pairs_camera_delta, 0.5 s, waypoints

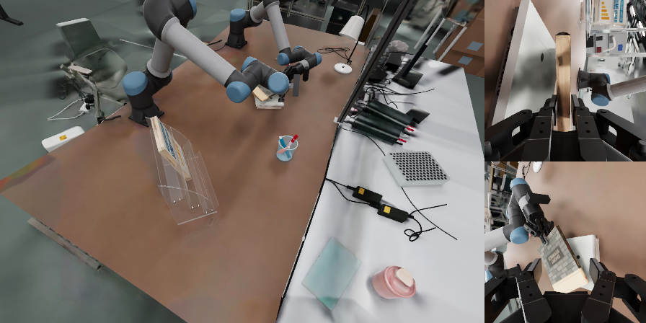R 201 -366 1084, 23 -26 94, -1 96 27, 59. L 242 -514 1367, -84 52 -15, -15 -49 -86, 16. Camera 856, 7 -61 -79

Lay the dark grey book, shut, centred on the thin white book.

R: position x=+0 y=+0 z=-1 rotation rx=-0.1 ry=+0.1 rz=+0.0 | L: position x=-2 y=+4 z=+2 rotation rx=+0.2 ry=-0.2 rz=+0.4 grip=-16
